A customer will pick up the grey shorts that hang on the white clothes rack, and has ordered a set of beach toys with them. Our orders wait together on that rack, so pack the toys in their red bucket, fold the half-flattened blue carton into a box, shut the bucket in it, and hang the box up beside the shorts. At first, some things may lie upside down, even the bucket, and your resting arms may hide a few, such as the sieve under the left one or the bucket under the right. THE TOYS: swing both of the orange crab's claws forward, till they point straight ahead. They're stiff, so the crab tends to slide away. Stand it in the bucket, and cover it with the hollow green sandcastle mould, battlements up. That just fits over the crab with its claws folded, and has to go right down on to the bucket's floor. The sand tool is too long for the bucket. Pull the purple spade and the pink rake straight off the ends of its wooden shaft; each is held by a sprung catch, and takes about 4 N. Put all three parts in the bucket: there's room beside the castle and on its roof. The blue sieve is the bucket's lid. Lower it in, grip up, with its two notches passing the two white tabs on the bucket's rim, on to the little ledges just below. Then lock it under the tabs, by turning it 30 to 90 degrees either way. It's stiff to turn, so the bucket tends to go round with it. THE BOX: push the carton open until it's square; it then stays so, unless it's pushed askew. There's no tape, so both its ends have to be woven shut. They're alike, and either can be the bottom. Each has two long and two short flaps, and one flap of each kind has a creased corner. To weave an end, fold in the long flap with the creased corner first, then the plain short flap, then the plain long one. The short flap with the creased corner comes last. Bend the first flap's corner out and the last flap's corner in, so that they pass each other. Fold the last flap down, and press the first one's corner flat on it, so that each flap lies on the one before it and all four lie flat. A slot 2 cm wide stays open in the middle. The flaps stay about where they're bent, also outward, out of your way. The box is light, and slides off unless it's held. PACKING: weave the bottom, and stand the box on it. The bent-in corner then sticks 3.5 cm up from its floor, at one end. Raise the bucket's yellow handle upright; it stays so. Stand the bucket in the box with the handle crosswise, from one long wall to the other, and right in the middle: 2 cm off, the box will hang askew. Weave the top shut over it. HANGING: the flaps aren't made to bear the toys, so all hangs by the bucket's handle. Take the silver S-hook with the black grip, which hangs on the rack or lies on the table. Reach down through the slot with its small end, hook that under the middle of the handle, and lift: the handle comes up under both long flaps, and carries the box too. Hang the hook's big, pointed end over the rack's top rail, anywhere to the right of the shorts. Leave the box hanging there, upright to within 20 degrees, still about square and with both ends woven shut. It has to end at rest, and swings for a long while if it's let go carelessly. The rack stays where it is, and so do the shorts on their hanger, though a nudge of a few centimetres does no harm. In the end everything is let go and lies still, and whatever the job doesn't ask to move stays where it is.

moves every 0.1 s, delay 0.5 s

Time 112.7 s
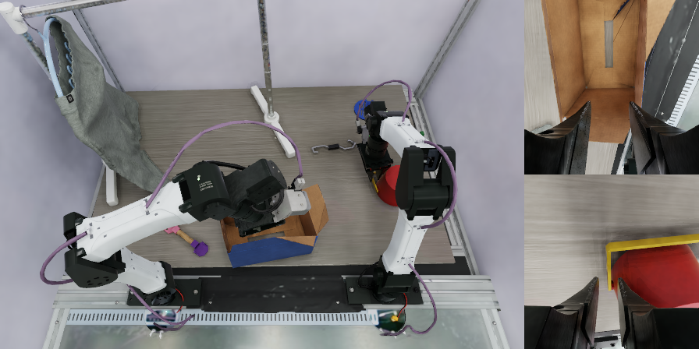C560 R585728382514599507598485514019 L493675326543587525520518404037

R502503501501501501500 L512514528512507491500
L513513521508506493500
R502498501 L511517517504505495500
R501498501 L506522515503504497500
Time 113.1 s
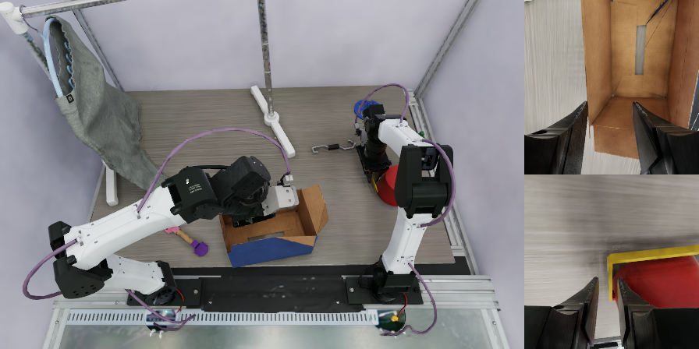C560 R585732383514599507598485515019 L490680335548580535518530406043

R501498501 L504523514502503497500
L503515511501501498500
L501508507500499498500
L502501505500499498460
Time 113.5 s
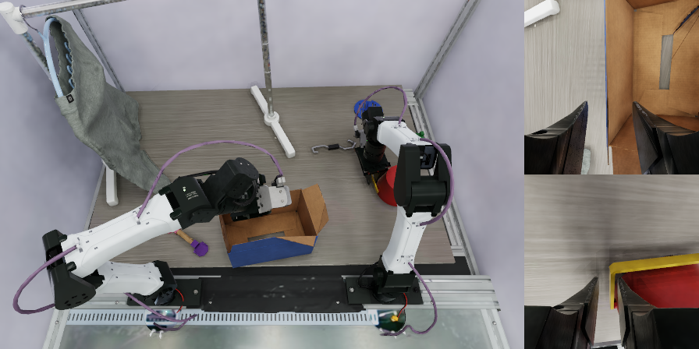C560 R585733383514599507598485516019 L490686343553573542517540410043

L502502504500499498460
L501502504500500499468
L501503503
L501503503
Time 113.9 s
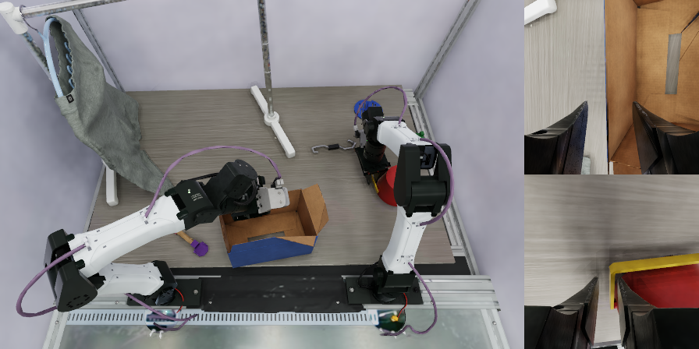C560 R585733383514599507598485516019 L490692346554573543517541410043

L501503503
L501503503
L501503503
R499499501501500500481 L501503504492500497498
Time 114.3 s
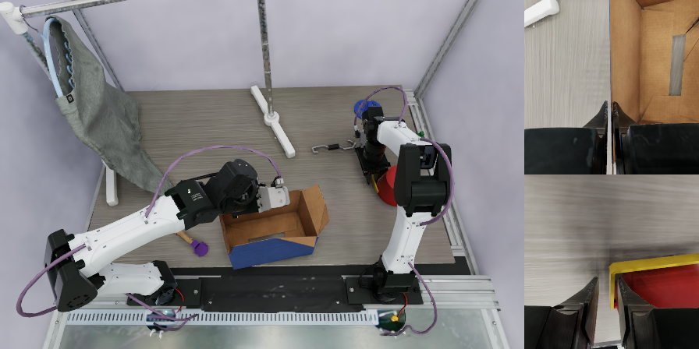C560 R585733383514599507598485516019 L490691346554572543518541410003

R499499501501500500481 L500502505484500495498
R500499501501500500487 L501502505476501494498
L502503499471503493498
L504503492469506493498
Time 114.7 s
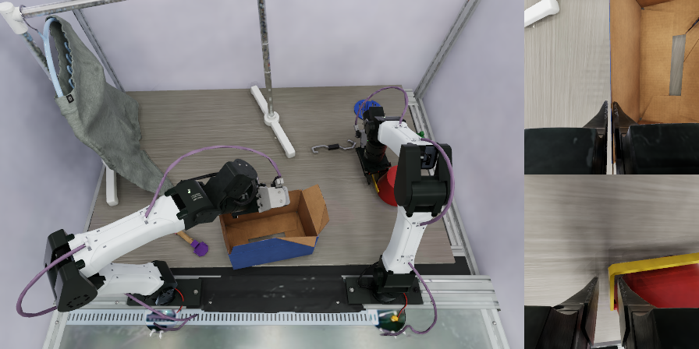C560 R585733383514599507598485515019 L490691346554572543518541410003

L504503486468508492498
L505503484467508491498
L505504484467508491498
L505504483467508491498
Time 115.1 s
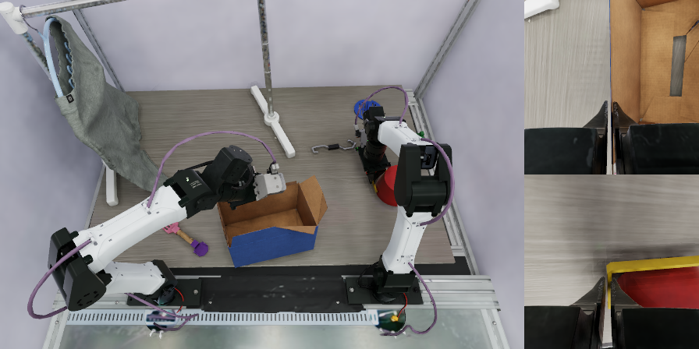C560 R585733383513599507598486515005 L489691351555574538523531408003

L506505482466508490498
L505505480465508490498
L505505479465507490498
L506506478472506493498
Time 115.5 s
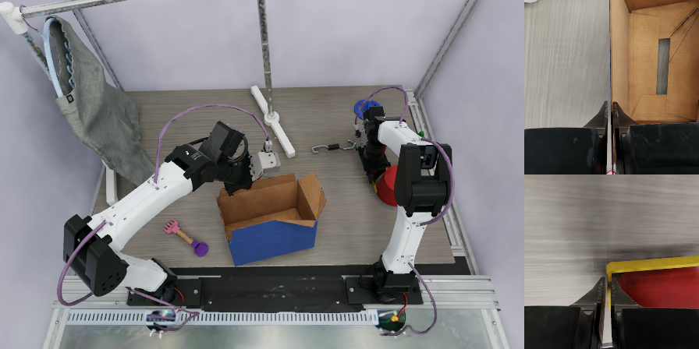C560 R585733383513599507598486515005 L488691355560577521524507403003

R501498500 L506507478480504496498
R501498500 L505507477486504498528
L504507480489504499528
L504507481490504499524
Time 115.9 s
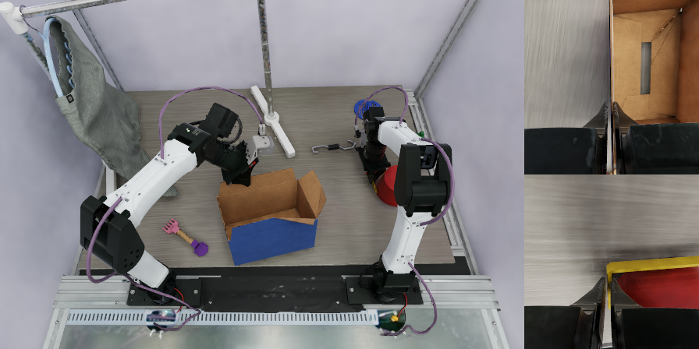C560 R585734383513599507598486515005 L487691358566575503524483404003

L503506482491503500500
L502505482492503500500
L502505483492503500500
L502505483492503500500
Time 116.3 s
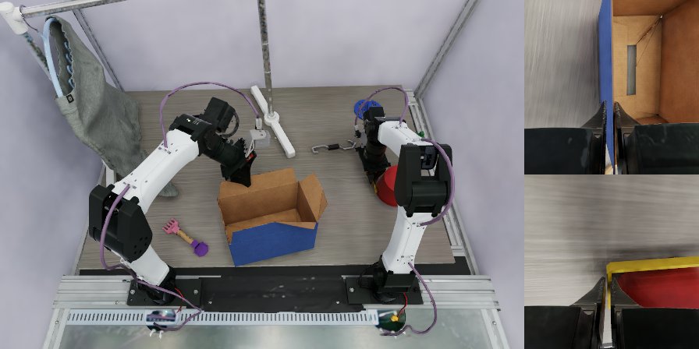C560 R585734383513599507598486515005 L488692357569572494523470407016

L502504484492503500500
L502504484492503500500
L501494487492504500500
L499486489492505500500
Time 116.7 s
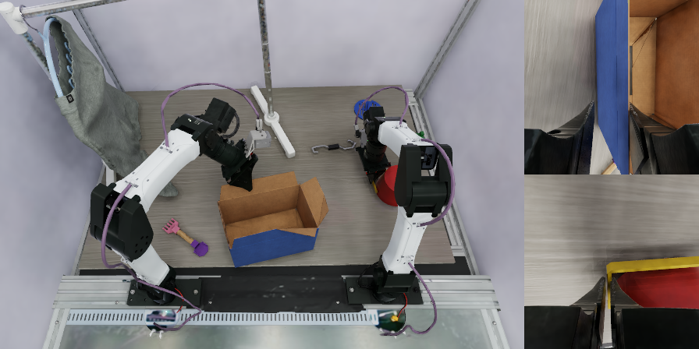C560 R585733383513599508598486515005 L488692357570571492522468408030

L499479492493505499500
L500479492495505498500
L498481491495504499500
L497484492494502499500
L498486494494502500500
L498487494494501500500
L498488493494501500500
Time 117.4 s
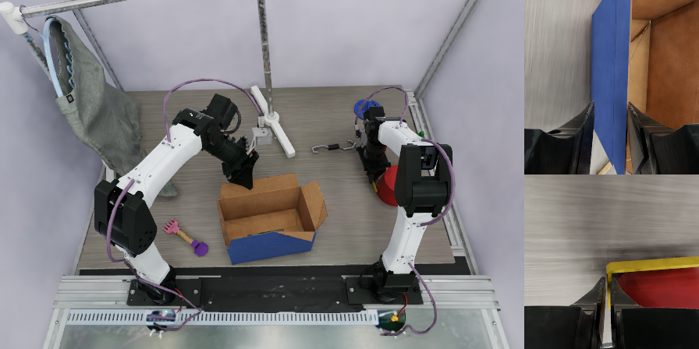C560 R585733383513599508598486515005 L489688357569571489520466408030

L498488493494501500500
L498488493494501500500
L498490493495501500500
L498493492495501500500
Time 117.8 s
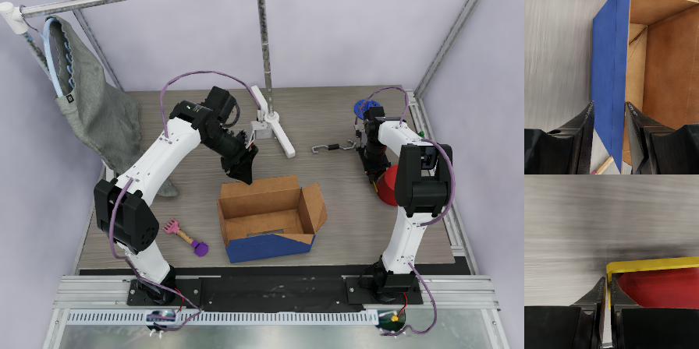C560 R585733383513599508598486515005 L488685358569571489520466408030

L498496491495502500500
L498496491495502499500
L498497492495502499500
L499497492495502499500
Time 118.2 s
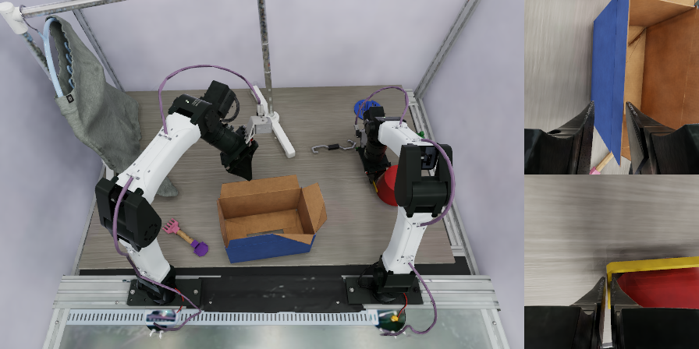C560 R585733383513599508598486515005 L488682360569571489520466408030

L499497491495502499500
L500497491495502499500
L500496491496502499500
L500496491496502499500
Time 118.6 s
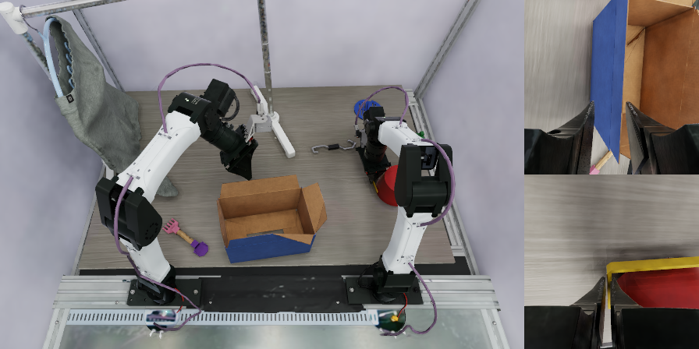C560 R585733383513599508598486515005 L488681359569572489521466408030

L500496491496502499500
L500496491496502499500
L500496491496502499500
L501496492496502499500
L501497494497501499500
L501499496
L501500497
